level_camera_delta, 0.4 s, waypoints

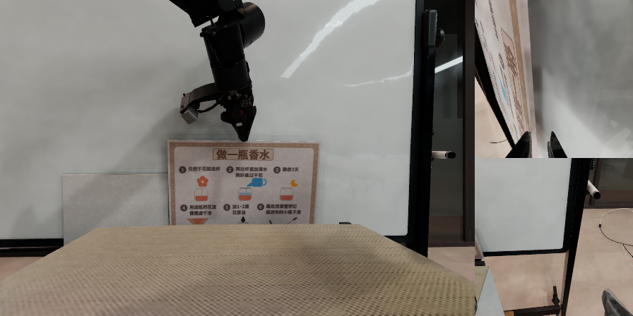R 315 -5 269, 5 17 98, 100 -3 -5, 82. L 13 -44 490, 18 78 60, -4 -60 80, 11. Camera 115, 0 1 100, 100 1 0

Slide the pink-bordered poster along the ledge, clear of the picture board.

R500500500 L501509499499500500498
